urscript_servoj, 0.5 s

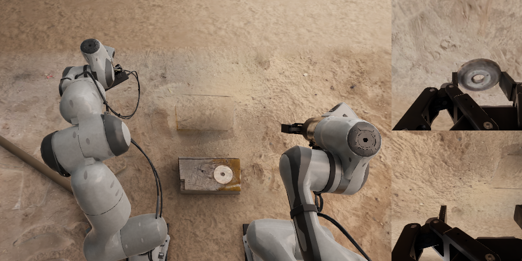R joints -5 -63 -8 -160 -4 126 -6, 349 -315 405, 48 -1 -87, 2 100 0, 87. L joints 16 31 0 -97 6 143 -22, 716 464 174, 24 14 -96, -56 83 -2, 59. Camera 0 10 1162, 41 3 -91, 1 -100 -3
servoj([-0.0811, -1.0998, -0.1316, -2.7959, -0.0623, 2.1972, -0.1029]) # right
rq_move(2) # right
servoj([0.2721, 0.5442, 0.0032, -1.6853, 0.1032, 2.4993, -0.3801]) # left
rq_move(84) # left

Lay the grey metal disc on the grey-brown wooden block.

rq_move(0) # right
servoj([-0.0729, 0.2408, -0.0015, -2.0722, 0.2521, 2.4778, -0.8838]) # left
rq_move(121) # left
